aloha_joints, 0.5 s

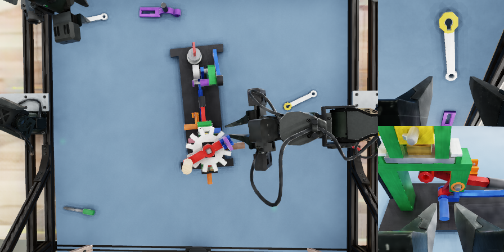R joints 2 86 26 29 -3 -1, -20 -83 92, -8 86 -51, 100 10 1, 18. L joints 66 99 61 -42 10 -118, 294 297 56, 8 -26 -96, 100 7 6, 39. Camera 4 2 697, -2 3 -100, 0 -100 -3
[1.160, 1.728, 1.059, -0.731, 0.183, -2.058, 0.49, 0.033, 1.497, 0.447, 0.503, -0.045, -0.018, 0.22]

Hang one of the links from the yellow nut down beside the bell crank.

[1.205, 1.731, 1.081, -0.782, 0.188, -2.117, 0.47, 0.033, 1.497, 0.447, 0.503, -0.045, -0.018, 0.22]
